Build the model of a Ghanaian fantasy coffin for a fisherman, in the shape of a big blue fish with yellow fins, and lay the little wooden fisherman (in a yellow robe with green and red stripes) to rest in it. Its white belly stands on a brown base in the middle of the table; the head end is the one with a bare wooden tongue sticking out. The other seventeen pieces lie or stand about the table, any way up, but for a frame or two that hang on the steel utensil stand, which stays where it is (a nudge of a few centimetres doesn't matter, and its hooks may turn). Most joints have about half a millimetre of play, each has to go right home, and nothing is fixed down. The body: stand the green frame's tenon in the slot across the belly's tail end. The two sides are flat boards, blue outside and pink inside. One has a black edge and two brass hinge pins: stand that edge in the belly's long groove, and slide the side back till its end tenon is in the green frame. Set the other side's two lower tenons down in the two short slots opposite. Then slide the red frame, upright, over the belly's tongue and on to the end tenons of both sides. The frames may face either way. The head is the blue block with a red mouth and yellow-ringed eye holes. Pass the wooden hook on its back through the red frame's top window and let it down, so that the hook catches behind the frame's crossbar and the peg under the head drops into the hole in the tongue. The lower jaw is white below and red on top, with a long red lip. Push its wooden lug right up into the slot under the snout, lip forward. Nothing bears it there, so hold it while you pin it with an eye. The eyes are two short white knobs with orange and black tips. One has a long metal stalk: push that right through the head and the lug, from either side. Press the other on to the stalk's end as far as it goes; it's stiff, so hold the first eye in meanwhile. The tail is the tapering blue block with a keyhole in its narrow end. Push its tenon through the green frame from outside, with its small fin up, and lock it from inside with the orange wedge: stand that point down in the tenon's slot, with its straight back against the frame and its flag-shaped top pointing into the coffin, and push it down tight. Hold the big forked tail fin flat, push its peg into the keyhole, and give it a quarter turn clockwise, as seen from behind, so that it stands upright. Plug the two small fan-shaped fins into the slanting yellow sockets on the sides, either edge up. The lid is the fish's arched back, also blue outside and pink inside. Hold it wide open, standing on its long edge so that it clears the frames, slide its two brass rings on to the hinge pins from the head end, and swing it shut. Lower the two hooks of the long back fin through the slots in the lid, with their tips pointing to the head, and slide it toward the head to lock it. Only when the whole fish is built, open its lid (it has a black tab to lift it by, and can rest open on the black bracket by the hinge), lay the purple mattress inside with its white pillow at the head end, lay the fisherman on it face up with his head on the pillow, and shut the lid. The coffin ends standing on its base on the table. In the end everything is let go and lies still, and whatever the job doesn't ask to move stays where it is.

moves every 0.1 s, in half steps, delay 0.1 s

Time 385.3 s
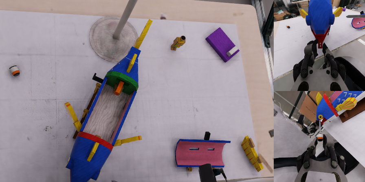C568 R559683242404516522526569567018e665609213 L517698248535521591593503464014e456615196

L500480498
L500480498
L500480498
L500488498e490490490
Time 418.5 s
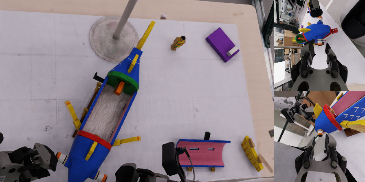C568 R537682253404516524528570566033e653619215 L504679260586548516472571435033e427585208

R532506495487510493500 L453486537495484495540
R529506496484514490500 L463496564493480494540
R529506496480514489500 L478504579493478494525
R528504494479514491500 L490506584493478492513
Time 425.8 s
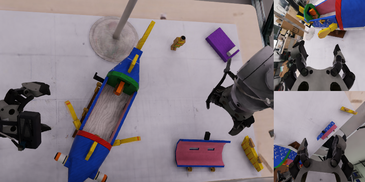C568 R605678293517599499568487428089e662582269 L501687293584537540511560421089e439603216

R507466516515464499500e504424521
R507466516515464499500
R505466515515462499500
R504470511514464501500e506444501
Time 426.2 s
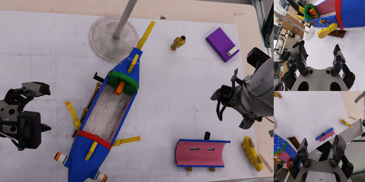C568 R606671296515598514585494448089e663569272 L501687293584537540511560421089e439603216

R506474511514464501500
R506474511515464499500
R507480508513466499500e508456493
R505482507512466501500e500448498
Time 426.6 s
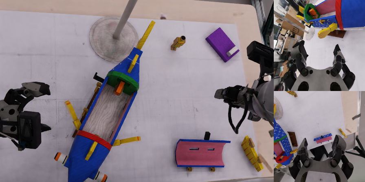C568 R607666299509596527596499472089e665561271 L501687293584537540511560421089e439603216

R506484510513464499500
R504486509515464499500
R503492505512468501500
R504494501510472500500e481452510
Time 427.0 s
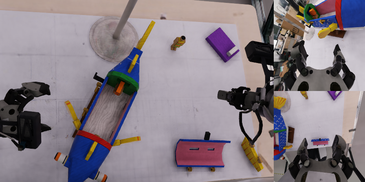C568 R607663301500592538600501498089e666552270 L501687293584537540511560421089e439603216

R504498501504486499500e481464514
R506498501501494496500
hold
hold
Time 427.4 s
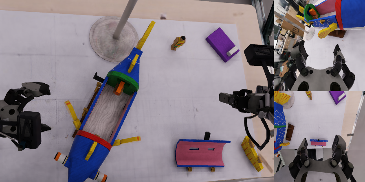C568 R607663301496591541600501507089e664547271 L501687293584537540511560421089e439603216

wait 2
L502492500494490501500
L502484500488480499500
L505478495482474498500
L506478493478470497500
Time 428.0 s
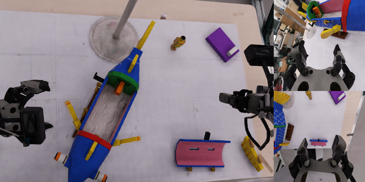C568 R607663301496591541600501508089e664547271 L501685294581539545517557419089e438602214

L508474492480470498500
L508476492480470498500
L508474493480470496500
L510474494480470496500
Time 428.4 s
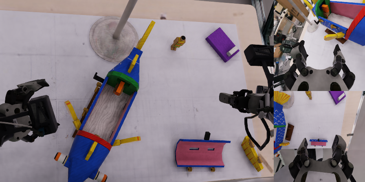C568 R607663301496591541600501508089e664547271 L502680294568546557540542419089e434596206

L510474494480470498500
L510474494480470498500
L510474494480470498500
L511474494480470498500
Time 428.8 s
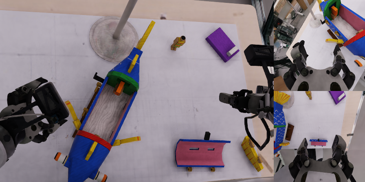C568 R607663301496591541600501508089e664547271 L503675294555553564557532424089e432593202

L513474495480470496500
L513476495480470496500
L513476495480470496500
L513476497480470496500
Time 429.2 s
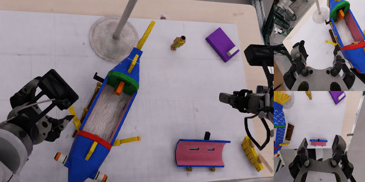C568 R607663301496591541600501508089e664547271 L504671294540562567574521436089e432593199

L513478497480470496500
L515478499480468496500
L514478501480468496500
L514478501482470496500
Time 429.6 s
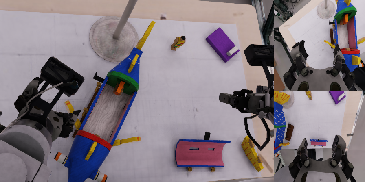C568 R607663301496591541600501508089e664547271 L505667293523573564589510456089e437598199

L514480501482470496500
L514482501482470496500
L514486501482470496500
L514488501482470496500
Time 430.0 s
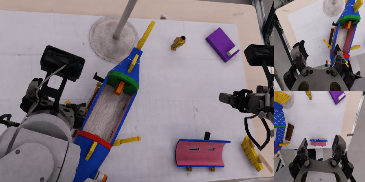C568 R607663301496591541600501508089e664547271 L506664293510582557597504478089e443606202

L514490501480470496500
L514492501480470496500
L510494502484474499500
L510496502486478499500e547532521
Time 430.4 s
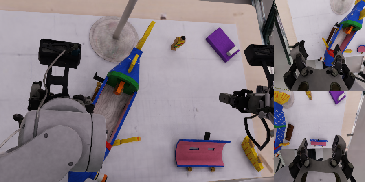C568 R607663301496591541600501508089e664547271 L507663293500589545600500501089e450613209

L505498503492488498500e534522503
L504500501
hold
hold
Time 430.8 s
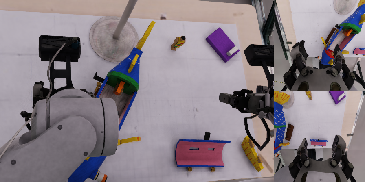C568 R607663301496591541600501508089e664547271 L508662293497591541600499509089e455617211

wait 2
R501500496499512504460 L499498494504508493500
R502500492499522506460 L498496489507516485500
R499504485496532509460 L493500478509518479500
R498506479493536513473e510518494 L490504471508520475500
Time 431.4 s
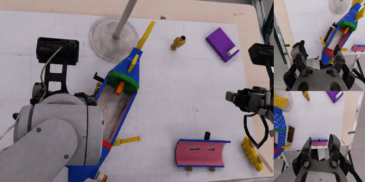C568 R608663301499591541600503496052e665549270 L509662292508589544600491500089e452614205

R499510477495536513485e505514497 L487512466508520475500
R503512478495536511495 L485516466507520477500
R500518473493536513500 L484524462507522477500
R502520474493538513500 L482528461507522477500
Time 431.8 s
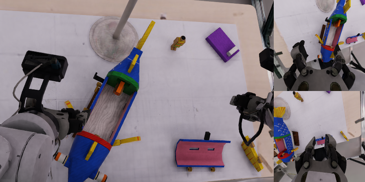C568 R608665297501593537595511470032e667554269 L509663286533582547594473481089e446605190

R502522472494538511500e505524497 L480534461507520477500
R504524474495538511500e503524497 L483536464507520477500
R504526474495536511500 L483540466505520477500
R506528473494538511500 L484540470507520477500
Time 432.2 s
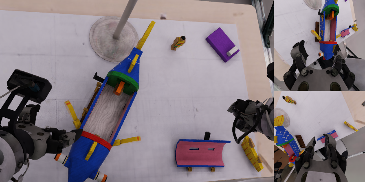C568 R609669292503594534582517445032e669559267 L507668279556570545583457463089e442598183

R506530471494538511500 L485538476506518481500
R506530473494536511500 L490534481504516482500
R506532471494538511500 L495518493502508490500
R506534473494538509500 L496508499
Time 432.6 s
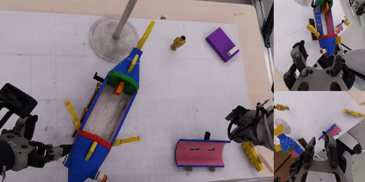C568 R609674287503596529565520427032e670564266 L505674274570559540571449451089e441597184

R506536473494538509500
R506534475494538511500e508530483
R506534475494536511500e509530479
R507532477494536511500
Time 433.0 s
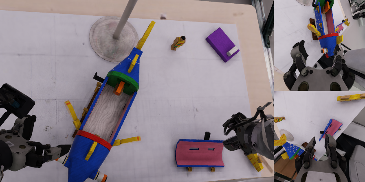C568 R610682282503597525537522410032e670570264 L504675274571559540570448451089e441597185

R504522482497522505500
R503518486497518503500
R503518488497520505500
R503518488497520505500
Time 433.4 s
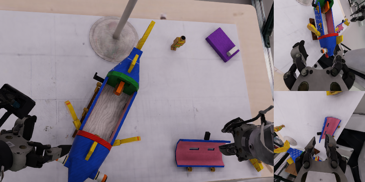C568 R611686279502598522519521404032e671573262 L505675274571559540570448451089e441598185

R502514490497516505500
R502514490497516505500
R504514493497516503500
R504514493497516503500
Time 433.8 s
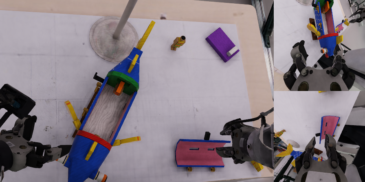C568 R611689278501598520507520402032e671575261 L505675274571559539570448451089e441598184

R501510494499512504500
R501506496500506502500
hold
hold
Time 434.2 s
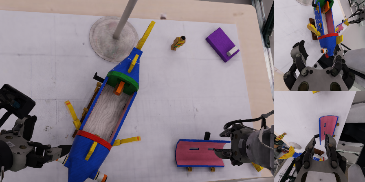C568 R611691277500598519501519402032e671576261 L505675274571559539570448451089e441598184

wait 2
R500512502
R501524504
R499530504
R499530504
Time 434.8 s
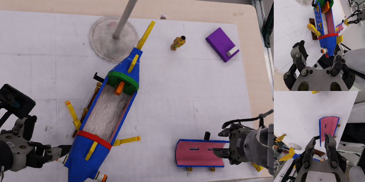C568 R612694278500598519500519402032e670578262 L505675274571559539570448451089e441598184

R499528504
R499524504
R498520502
R498510502
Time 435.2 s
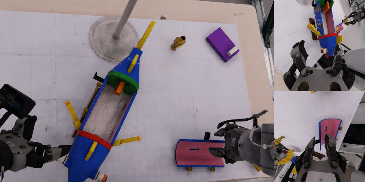C568 R612699279500598519500519402032e668580263 L505675274571559539570448451089e441598184

R498510500
R498512502
R498514502
R497514503
